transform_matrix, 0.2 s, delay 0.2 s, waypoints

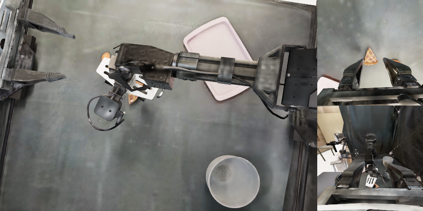R 8 -169 313, 2 100 -1, 100 -2 0, 62. L 17 -81 41, 17 -7 -98, -32 -95 2, 62. Camera 96 10 735, -6 -1 -100, -15 99 0
right matrix: 0.005 1.000 0.016 0.008 0.007 -0.016 1.000 -0.169 1.000 -0.005 -0.007 0.313; gripper: 0.062
left matrix: 0.934 -0.316 0.167 0.017 -0.308 -0.949 -0.071 -0.081 0.181 0.015 -0.983 0.041; gripper: 0.062

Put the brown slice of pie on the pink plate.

right matrix: 0.005 1.000 0.016 0.008 0.008 -0.016 1.000 -0.169 1.000 -0.005 -0.008 0.313
left matrix: 0.935 -0.316 0.164 0.019 -0.315 -0.949 -0.034 -0.076 0.166 -0.020 -0.986 0.017
